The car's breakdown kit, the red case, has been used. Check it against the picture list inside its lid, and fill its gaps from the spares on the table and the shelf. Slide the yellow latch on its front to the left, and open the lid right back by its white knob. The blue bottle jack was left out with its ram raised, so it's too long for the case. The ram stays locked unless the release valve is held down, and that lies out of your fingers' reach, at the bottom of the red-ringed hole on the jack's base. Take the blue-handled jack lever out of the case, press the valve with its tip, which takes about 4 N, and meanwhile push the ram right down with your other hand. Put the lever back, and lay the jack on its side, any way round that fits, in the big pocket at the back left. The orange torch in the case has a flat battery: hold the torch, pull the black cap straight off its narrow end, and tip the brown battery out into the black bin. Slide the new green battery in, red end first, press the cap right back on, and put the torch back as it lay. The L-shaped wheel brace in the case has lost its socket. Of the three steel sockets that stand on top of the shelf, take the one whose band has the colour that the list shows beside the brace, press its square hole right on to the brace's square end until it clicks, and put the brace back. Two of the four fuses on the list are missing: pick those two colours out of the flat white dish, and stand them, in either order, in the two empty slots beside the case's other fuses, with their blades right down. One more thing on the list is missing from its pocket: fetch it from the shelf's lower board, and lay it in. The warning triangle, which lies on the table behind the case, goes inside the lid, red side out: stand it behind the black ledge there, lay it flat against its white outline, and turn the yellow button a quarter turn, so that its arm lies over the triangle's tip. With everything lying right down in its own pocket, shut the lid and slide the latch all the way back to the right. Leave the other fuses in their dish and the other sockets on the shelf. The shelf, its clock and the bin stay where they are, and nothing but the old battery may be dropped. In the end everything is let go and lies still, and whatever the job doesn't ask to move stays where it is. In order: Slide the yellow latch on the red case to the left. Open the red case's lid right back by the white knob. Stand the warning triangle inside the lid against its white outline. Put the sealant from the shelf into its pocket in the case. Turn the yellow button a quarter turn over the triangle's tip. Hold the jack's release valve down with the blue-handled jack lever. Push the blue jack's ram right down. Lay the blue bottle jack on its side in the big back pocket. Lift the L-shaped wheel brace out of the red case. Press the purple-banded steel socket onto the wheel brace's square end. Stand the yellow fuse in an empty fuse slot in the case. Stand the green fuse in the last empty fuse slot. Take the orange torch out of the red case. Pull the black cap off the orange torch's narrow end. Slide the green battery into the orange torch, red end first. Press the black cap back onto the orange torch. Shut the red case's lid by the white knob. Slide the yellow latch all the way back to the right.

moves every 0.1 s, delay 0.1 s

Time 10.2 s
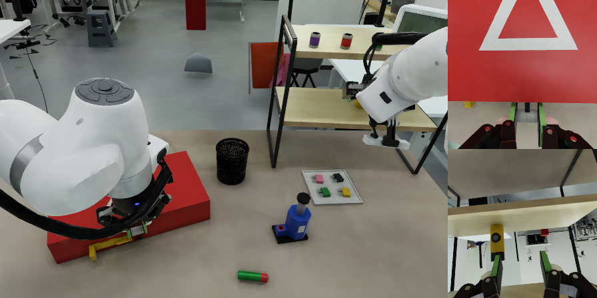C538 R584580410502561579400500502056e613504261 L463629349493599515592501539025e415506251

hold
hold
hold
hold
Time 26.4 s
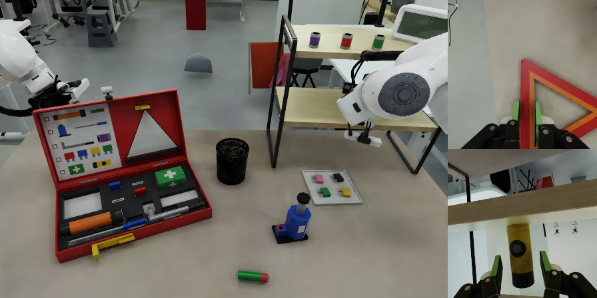C538 R599590437525542587404500527056e609505289 L398640447547588495489500401017e388548338

R503503507
R502502505
R501502503
R500501501
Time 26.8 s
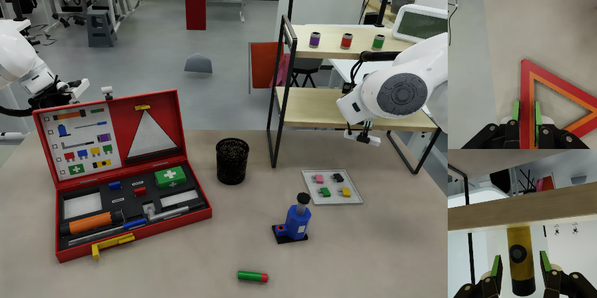C538 R600591439525542587404500527056e609505291 L398640447547588495489500401017e388548338

R500500501500500500460
R500500501500500500460
R500500501500500500460
R500501501500500500460
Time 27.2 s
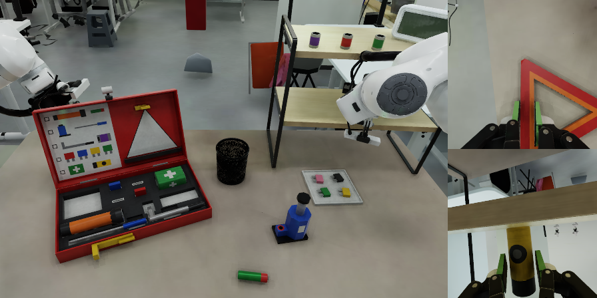C538 R600590439525542587404500527039e609505291 L398640447547588495489500401017e388548338

R500501501500500500466
R500501501500500500467
R500501500500500500467
hold
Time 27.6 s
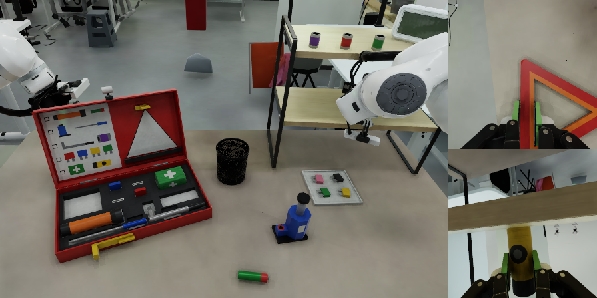C538 R600591440525542587404500527034e609505289 L398640447547588495489500401017e388548338

R497494487
R494488475
R490486463
R490489463
R490495465
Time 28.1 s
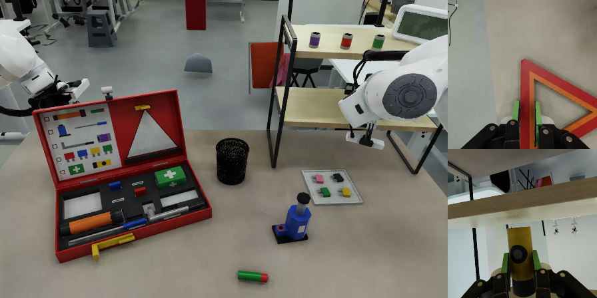C538 R597587428524542587404500527034e609504279 L398640447547588495489500401017e388548338

R491493467
R488493466499500500490
R487496466498501501490
R482503474496503504490
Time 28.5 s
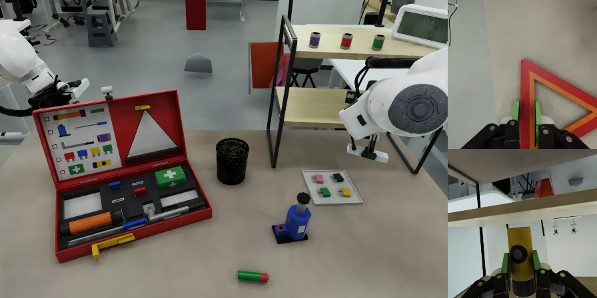C538 R592586415524544587404499527034e608504267 L398640447547588495489500401017e388548338

R479508481494504505490
R476512488492505506490
R476512490492505507490
R474510492492505507490
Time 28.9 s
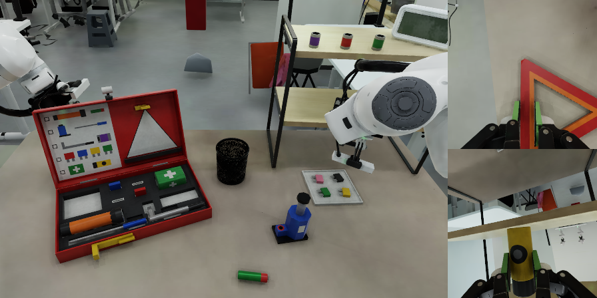C538 R583590408525554580406493534034e608504264 L398640447547588495489500401017e388548338

R474510493492505507490
R473509493491505506490
R473509493491504507490
R472507493492505507490
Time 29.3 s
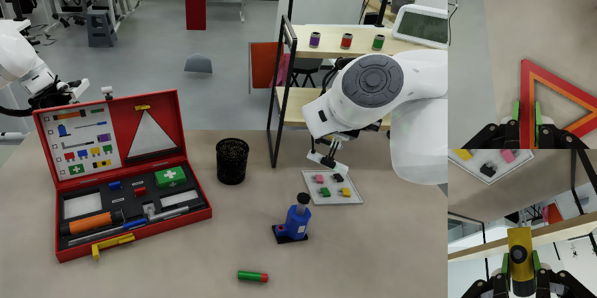C538 R572595405524566571410489541034e607504268 L398640447547588495489500401017e388548338

R473507493492505507490
R472507493491505507490
R472506494491504507490
R472505494492504507490
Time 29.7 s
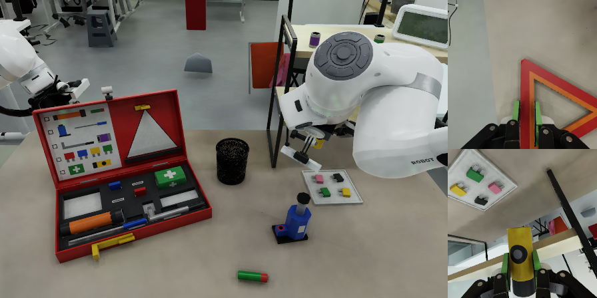C538 R561599402521577561414485549034e606503273 L398640447547588495489500401017e388548338

R471506493492505507490
R471505493492505507490
R472505494491504507490
R471505494491504507490
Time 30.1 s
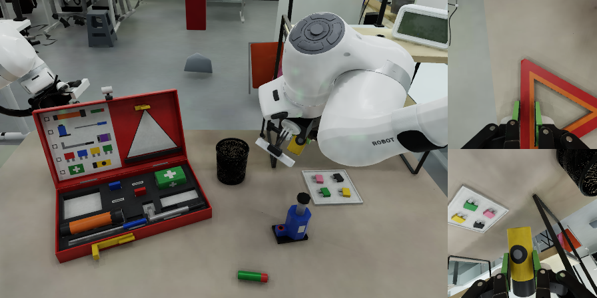C538 R549602399517585550419483557034e604504279 L398640447547588495489500401017e388548338

R472505494491505507490
R470505494492505507490
R471505494492504508490
R471505494492504508490
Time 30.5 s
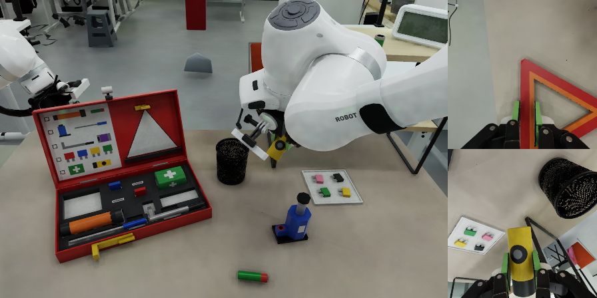C538 R538605396511592538426482564034e601505285 L398640447547588495489500401017e388548338

R471505494492505508490
R470505494492505507490
R470506493492504507490
R470506494492504508490
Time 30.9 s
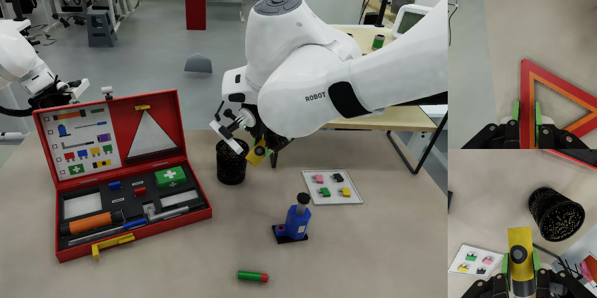C538 R526608393504596527432483571034e598506291 L398640447547588495489500401017e388548338

R471506494492505508490
R471506494492505508490
R470506494492504508490
R470506494492504508490
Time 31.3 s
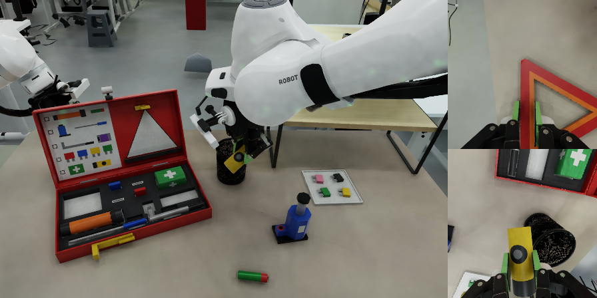C538 R514612390494599515439484578034e595509298 L398640447547588495489500401017e388548338

R471507494491505507490
R471507494492505507490
R470507495492504508490
R471508495492504509490
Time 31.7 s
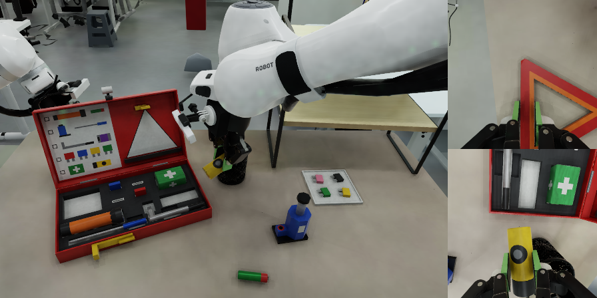C538 R503616387485599504447489584034e591512305 L398640447547588495489500401017e388548338

R471509495492504509490
R472510495493505508490
R472509494493505508490
R483504497496502505490
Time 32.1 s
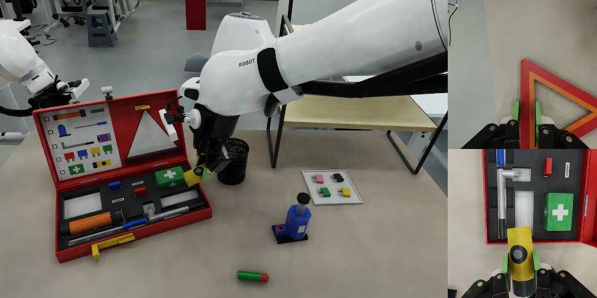C538 R493621384476597495453493588034e589516310 L398640447547588495489500401017e388548338

R485504499496502505490
R485503498495503505490
R482506497495503506490
R490503499498501503490
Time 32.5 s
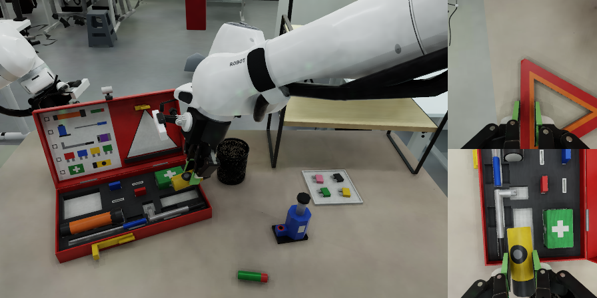C538 R486624383469594488458497591034e587519314 L398640447547588495489500401017e388548338

R492500499498501503490
R491500498497501503490
R491502499497502504490
R493502500498501503490
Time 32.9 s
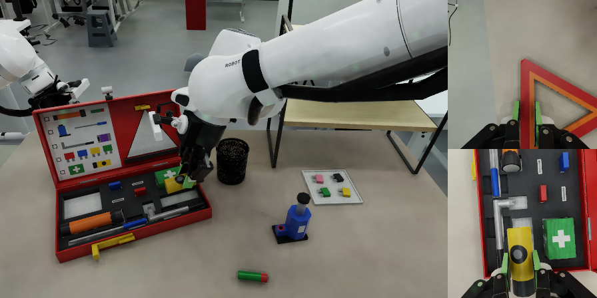C538 R483626382465593486460499592034e586520316 L398640447547588495489500401017e388548338

R493500499499501503490
R492500498498501503490
R492501500498501503490
R495499501
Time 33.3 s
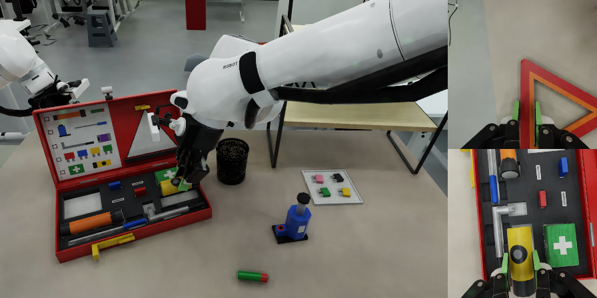C538 R480627381462591484461500592034e585521317 L398640447547588495489500401017e388548338

R497498501
R498496500
R499497500
R499497500
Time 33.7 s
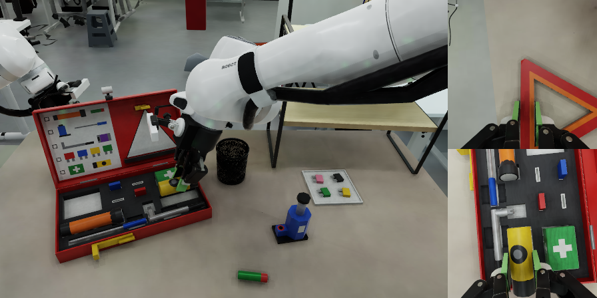C538 R480627381462591483461501592034e585522318 L398640447547588495489500401017e388548338

R499497500
R500497500
hold
hold
hold
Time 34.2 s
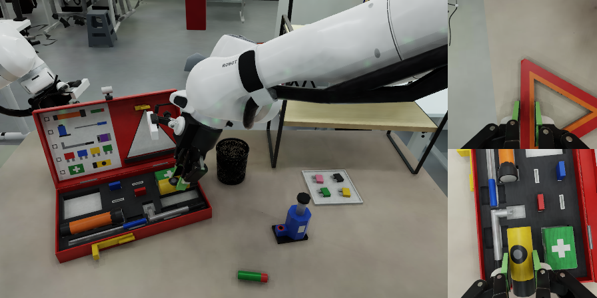C538 R480627381461591484461500592034e585522318 L398640447547588495489500401017e388548338

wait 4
R500509501
R501515502
R500517503
R500513503
R499509502
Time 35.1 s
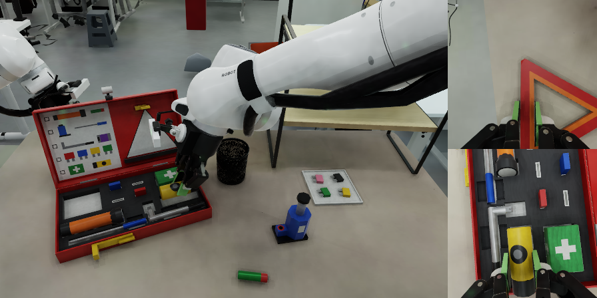C538 R480632382461591483461500592034e585524320 L398640447547588495489500401017e388548338

R499509501
R499510502
R499509501
R500508501
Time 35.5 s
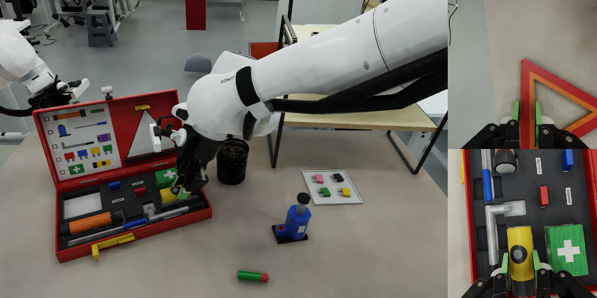C538 R480635382461591483461500592034e584525321 L398640447547588495489500401017e388548338

R500509501
R500506502
R499504502
R499504502
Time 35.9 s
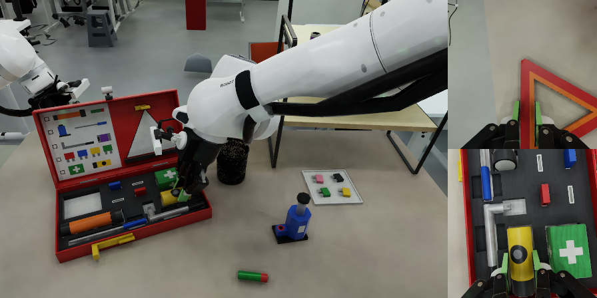C538 R480636382461591483461500592034e584525321 L398640447547588495489500401017e389547337

R499504502
R499504502
R499504502
R500504501
R500504501
R500504501
R500504501
R500504501
R500504501
R500504501
R500504501 L500485500
R500504501 L500470500
R500504501 L499470500
R500504501 L499474499
R500504501 L500475499501500501490
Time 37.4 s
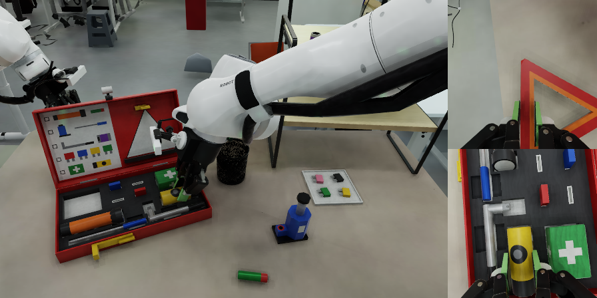C538 R480636382461591483461500592034e584525321 L397630447547588495489500401017e389544335

R500504501 L501472499
R500504501 L501469495501500503490
R500504501 L501473494502500504490
R500504501 L502467494503500504490
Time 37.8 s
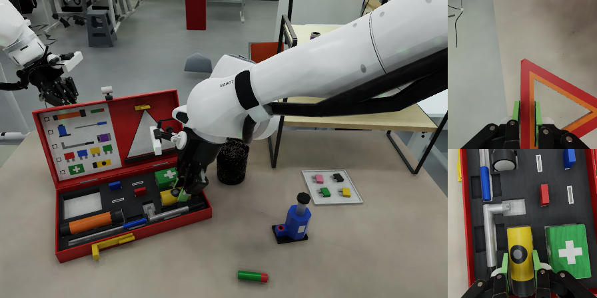C538 R480636382461591483461500592034e584525321 L398619447545589497489502401017e390540333

R500504501 L501475495502500503490
R500504501 L502479495502501503490
R500504501 L504477496503501504490
R500504501 L506464494504500505490
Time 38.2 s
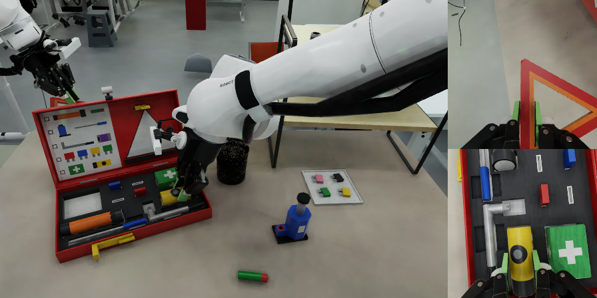C538 R480636382461591483461500592034e584525321 L399606445540592500488506401017e392532327

R500504501 L504474493502500504490
R500504501501500499514 L505481494502500503490
R500503501501500499511 L508478495503500504490
R500503501500500500511 L511465493504500506490
